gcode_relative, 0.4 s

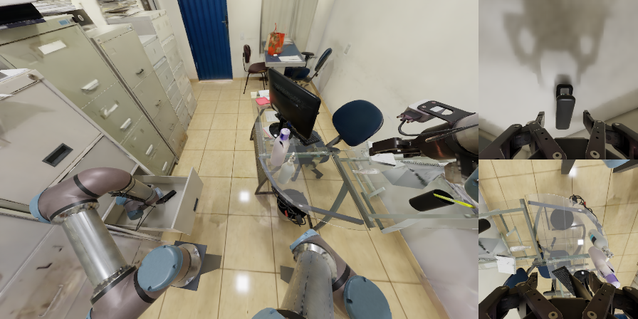R 370 -369 433, 48 -2 -88, 3 100 -1, 87. L 378 764 -290, 41 -28 -87, 55 84 -1, 69. Camera 57 26 771, 58 12 -80, 13 -99 -5

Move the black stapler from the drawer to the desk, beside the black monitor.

T1 G91 G1 X0.0 Y0.0 Z0.0 A0.0 B0.0 C0.0 S87.6
T2 G91 G1 X8.9 Y-5.7 Z-18.0 A0.0 B0.0 C0.0 S69.6
